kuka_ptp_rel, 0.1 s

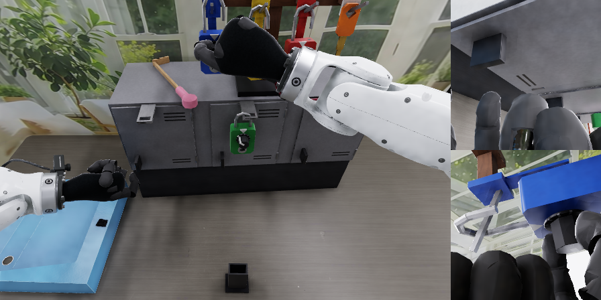R joints -9 -42 8 -99 -79 6 -22, 547 11 500, 81 43 -40, 3 -71 -70, 20, tips -31 -139 197, -20 -157 192, -16 -120 109, -5 -119 103, 9 -115 89. L joints 59 -22 -38 -89 131 13 46, 506 248 199, 86 6 -50, 7 -100 0, 31, tips -36 152 179, -20 182 176, -9 140 101, 4 137 77, 16 137 66. Camera 78 -9 697, 73 0 -69, 0 -100 0

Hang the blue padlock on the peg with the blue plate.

R: PTP_REL {A1 -0.12, A2 -0.42, A3 -0.10, A4 0.75, A5 -0.11, A6 0.10, A7 -0.38}
R: GRIP(0.0)
L: GRIP(29.5)
